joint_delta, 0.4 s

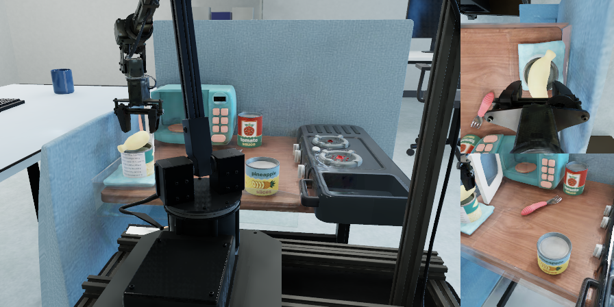R joints 34 14 10 0 65 33, 282 188 107, -1 0 -100, -1 100 0, 46. Camera -401 -90 302, 93 13 -34, 13 -99 0

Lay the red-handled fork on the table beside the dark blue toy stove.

R419436538503522501501
